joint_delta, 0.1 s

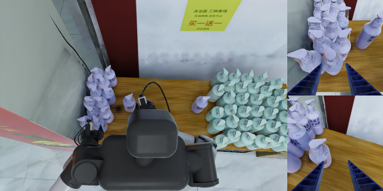R joints -21 -22 58 -122 17 75 -39, 361 10 245, 75 27 -61, 35 -94 1, 53. L joints 51 46 -15 -143 -26 31 34, 220 280 240, 78 -3 -62, -4 -100 0, 53. Camera -40 3 1474, 34 -1 -94, -1 -100 0

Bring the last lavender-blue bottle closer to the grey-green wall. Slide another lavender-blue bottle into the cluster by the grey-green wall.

R538487488473537527532501 L460511471484515540522501
